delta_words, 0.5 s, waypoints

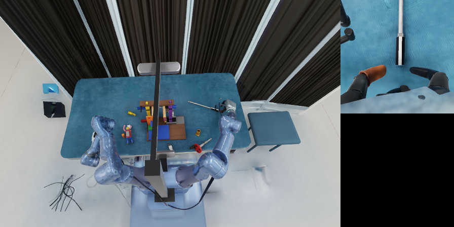R 385 1214 697, -50 86 14, 34 5 94, 37, tips 2 99 115, -9 130 136, -13 79 74, -29 85 66, -47 88 59. L -443 1058 499, 29 -35 89, -49 75 45, 28, tips -2 102 113, 14 129 134, 23 76 91, 36 82 75, 55 87 71. Camera 1265, -1 88 48, 100 1 0

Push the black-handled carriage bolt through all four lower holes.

R right 1 down 14 away 2 cw 1 tipright 2 close 1t500500499r500500500l500500500 L right 0 tipaway 0 open 7t500500499i500500500r500500500
